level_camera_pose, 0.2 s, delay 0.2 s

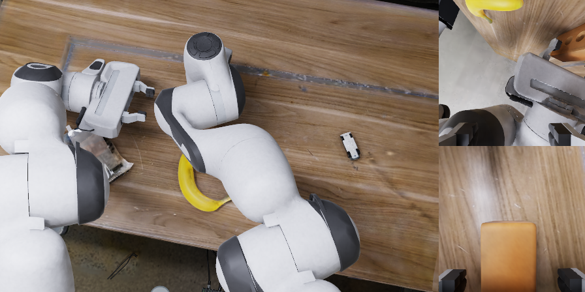R -27 1235 505, 1 100 0, 35 0 94, 78. L -161 1110 447, 98 0 -18, 17 38 91, 60. Camera 1285, 0 95 30, 100 0 0
R493809376501600500535500594078 L460778362598500482517538591060

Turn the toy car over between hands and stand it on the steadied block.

R504798374500600499538501592077 L460780363598500482517543589061
